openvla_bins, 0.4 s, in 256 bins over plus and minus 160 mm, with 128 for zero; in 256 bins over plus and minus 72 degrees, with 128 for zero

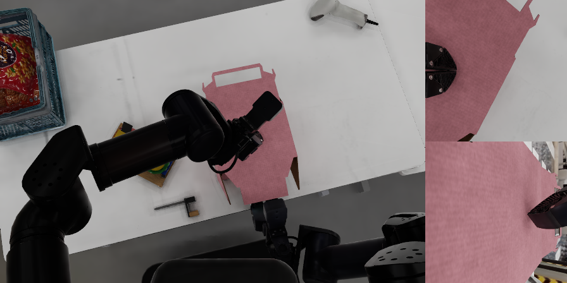R 118 93 1153, -18 -73 66, 98 -20 5, 0. L 106 -13 1062, 33 -5 94, 67 72 -19, 0. Camera 1170, 0 -25 -97

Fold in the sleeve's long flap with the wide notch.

135 158 85 137 126 128 0 128 128 128 128 128 128 0
